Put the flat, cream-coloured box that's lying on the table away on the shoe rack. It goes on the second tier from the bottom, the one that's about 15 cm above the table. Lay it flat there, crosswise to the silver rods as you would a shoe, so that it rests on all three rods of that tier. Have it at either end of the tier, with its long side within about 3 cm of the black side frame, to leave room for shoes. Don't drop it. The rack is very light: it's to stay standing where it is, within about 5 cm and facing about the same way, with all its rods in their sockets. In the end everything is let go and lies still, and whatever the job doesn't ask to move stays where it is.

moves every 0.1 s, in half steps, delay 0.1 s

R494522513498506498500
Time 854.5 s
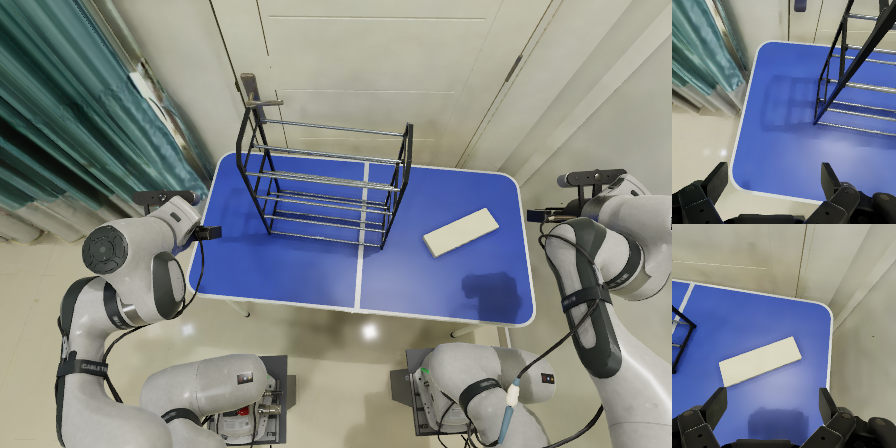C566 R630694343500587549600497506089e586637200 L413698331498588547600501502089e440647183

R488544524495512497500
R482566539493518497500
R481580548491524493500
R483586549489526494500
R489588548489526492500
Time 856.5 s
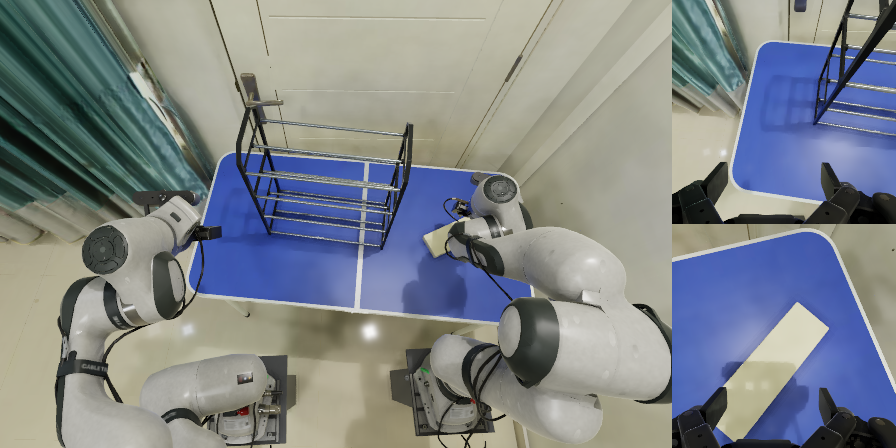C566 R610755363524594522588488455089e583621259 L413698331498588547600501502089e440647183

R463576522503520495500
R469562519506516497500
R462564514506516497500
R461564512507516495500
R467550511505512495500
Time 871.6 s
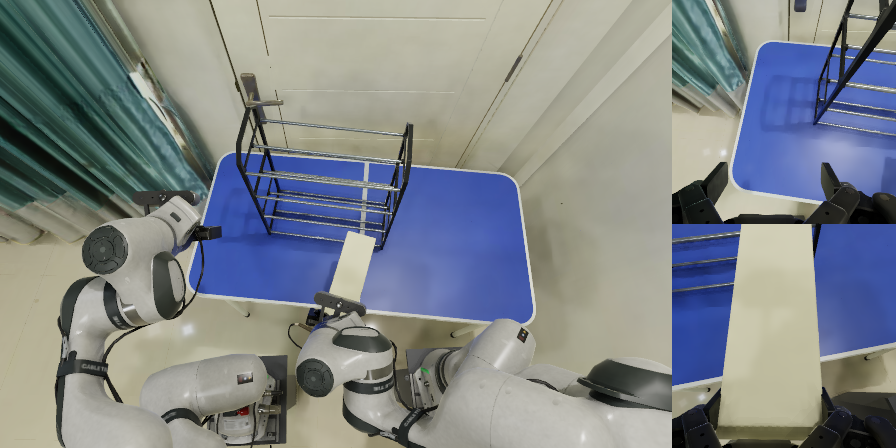C566 R502743287513588545596500471085e593624226 L413698331498588547600501502089e440647183

R498504500
R498504500
R498504500
R498504500
R496504501
R498504500
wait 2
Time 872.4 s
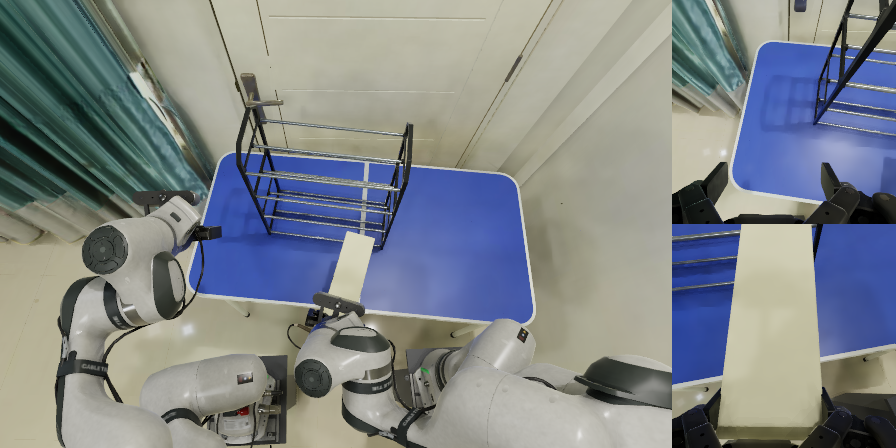C566 R502743287514588545596499472085e592624227 L413698331498588547600501502089e440647183

hold
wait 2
R508500525500498502490
R520500548500496502490
R530502572500492502490
R536504587498488502490
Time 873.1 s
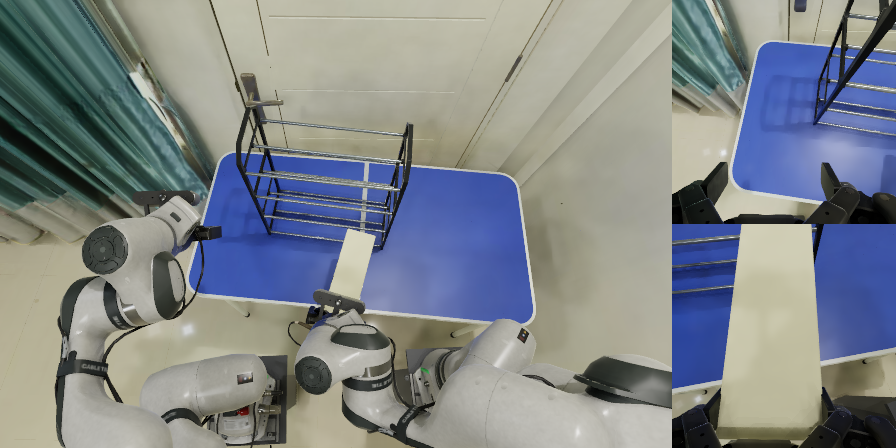C566 R503743292515588546596499472085e591623228 L413698331498588547600501502089e440647183

R541504591497486505490
R541504593497486505490
R541502593499486504490
R540500589501486506490
R538500587501486506490
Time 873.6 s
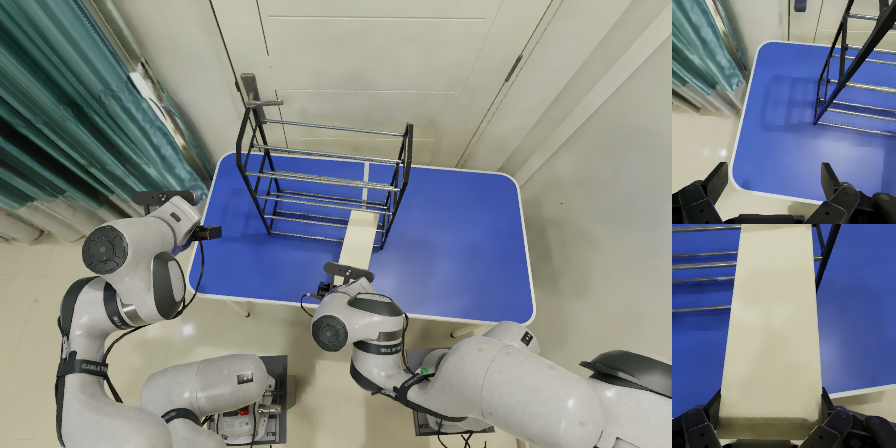C566 R510743310513588545597498477085e590623229 L413698331498588547600501502089e440647183

R538502585499486504490
R535504583499486504490
R532508586499488504490
R530512586497488505490
R527514583497490505490
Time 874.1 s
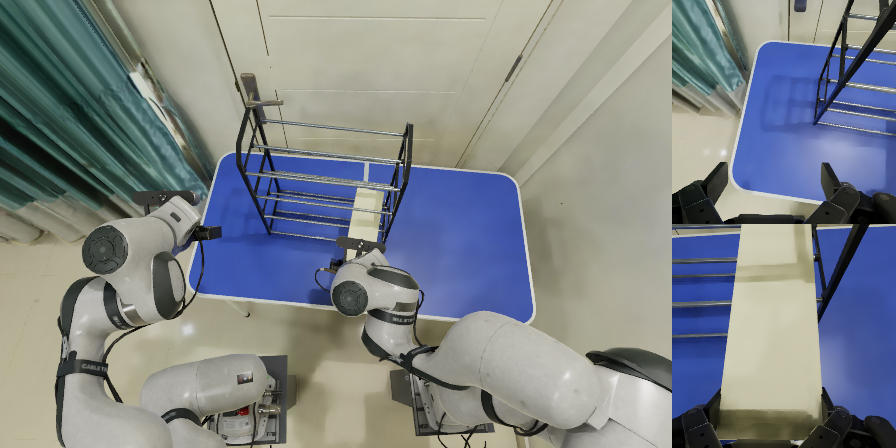C566 R517743327510588547598498481085e587622232 L413698331498588547600501502089e440647183

R526516585497490505490
R522516586497492505490
R513516569497492505490
R509520559497492505490
R506522550497492505490
